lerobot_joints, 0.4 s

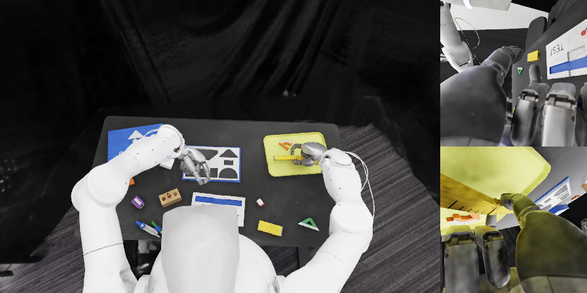R joints 69 -46 -11 34 -76 -1 39, 544 -367 48, 2 49 -87, -100 3 0, 18, tips -42 -83 196, -41 -108 196, -22 -77 99, -3 -78 93, 16 -85 82. L joints 104 -18 -50 62 -29 54 21, 391 35 176, -90 -30 -32, 42 -36 -83, 21, tips -47 77 196, -47 105 194, -28 75 100, -8 77 94, 9 86 86. Camera 78 -28 1154, 43 -1 -90, -1 -100 0
{"right_j1.pos": 69.3, "right_j2.pos": -45.7, "right_j3.pos": -11.1, "right_j4.pos": 34.4, "right_j5.pos": -76.0, "right_j6.pos": -0.7, "right_j7.pos": 39.5, "right_grip.pos": 19, "right_thumb_x.pos": -42.1, "right_thumb_y.pos": -83.2, "right_thumb_z.pos": 195.9, "right_index_x.pos": -41.4, "right_index_y.pos": -107.7, "right_index_z.pos": 195.9, "right_middle_x.pos": -22.3, "right_middle_y.pos": -77.1, "right_middle_z.pos": 98.6, "right_ring_x.pos": -2.7, "right_ring_y.pos": -78.1, "right_ring_z.pos": 93.0, "right_little_x.pos": 15.9, "right_little_y.pos": -85.0, "right_little_z.pos": 82.5, "left_j1.pos": 103.6, "left_j2.pos": -17.7, "left_j3.pos": -49.6, "left_j4.pos": 61.8, "left_j5.pos": -29.3, "left_j6.pos": 54.3, "left_j7.pos": 21.3, "left_grip.pos": 22, "left_thumb_x.pos": -46.6, "left_thumb_y.pos": 76.7, "left_thumb_z.pos": 195.9, "left_index_x.pos": -47.0, "left_index_y.pos": 104.9, "left_index_z.pos": 194.3, "left_middle_x.pos": -27.6, "left_middle_y.pos": 74.9, "left_middle_z.pos": 99.9, "left_ring_x.pos": -7.8, "left_ring_y.pos": 76.9, "left_ring_z.pos": 94.1, "left_little_x.pos": 9.4, "left_little_y.pos": 85.9, "left_little_z.pos": 86.2}

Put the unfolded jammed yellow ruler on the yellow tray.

{"right_j1.pos": 65.6, "right_j2.pos": -45.2, "right_j3.pos": -0.7, "right_j4.pos": 32.6, "right_j5.pos": -83.2, "right_j6.pos": 2.2, "right_j7.pos": 39.5, "right_grip.pos": 4, "right_thumb_x.pos": -42.2, "right_thumb_y.pos": -82.9, "right_thumb_z.pos": 196.1, "right_index_x.pos": -41.4, "right_index_y.pos": -107.8, "right_index_z.pos": 195.9, "right_middle_x.pos": -22.3, "right_middle_y.pos": -77.2, "right_middle_z.pos": 98.6, "right_ring_x.pos": -2.7, "right_ring_y.pos": -78.1, "right_ring_z.pos": 93.0, "right_little_x.pos": 15.9, "right_little_y.pos": -85.0, "right_little_z.pos": 82.5, "left_j1.pos": 103.6, "left_j2.pos": -17.7, "left_j3.pos": -49.6, "left_j4.pos": 61.8, "left_j5.pos": -29.3, "left_j6.pos": 54.3, "left_j7.pos": 21.3, "left_grip.pos": 24, "left_thumb_x.pos": -46.2, "left_thumb_y.pos": 77.5, "left_thumb_z.pos": 195.6, "left_index_x.pos": -46.7, "left_index_y.pos": 104.0, "left_index_z.pos": 193.9, "left_middle_x.pos": -27.6, "left_middle_y.pos": 74.9, "left_middle_z.pos": 99.9, "left_ring_x.pos": -7.8, "left_ring_y.pos": 76.8, "left_ring_z.pos": 94.2, "left_little_x.pos": 9.4, "left_little_y.pos": 86.0, "left_little_z.pos": 86.1}
